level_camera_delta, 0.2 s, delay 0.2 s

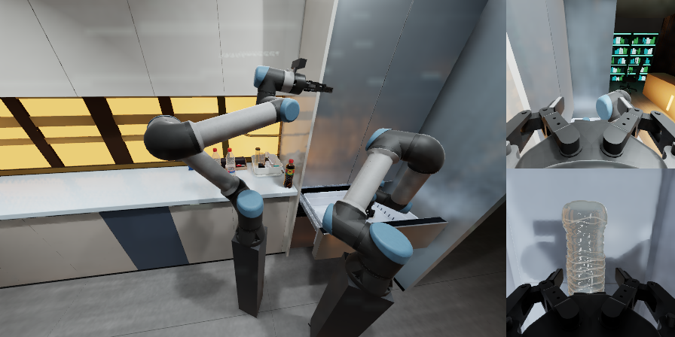R 802 832 803, -1 100 0, 12 0 -99, 85. L 305 15 713, 98 16 9, 9 1 -100, 85. Camera 666, 0 49 87, 100 0 0

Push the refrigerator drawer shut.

R505390479501499498499 L500500500500500500499
